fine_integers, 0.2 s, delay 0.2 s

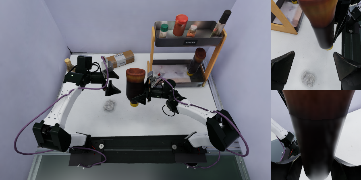R 237 19 225, 15 99 -2, 93 -15 -33, 55. L 272 106 287, 16 -94 -29, -98 -19 9, 95. Camera -161 19 949, 51 0 -86, 0 -100 0
23663,1901,22506,-14520,-8712,-10606,5491,27176,10577,28710,16056,-12345,10969,9498

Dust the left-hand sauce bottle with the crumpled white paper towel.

22029,3190,23944,-15284,-5257,-10514,1478,27165,14646,21867,21032,-10868,8713,9520
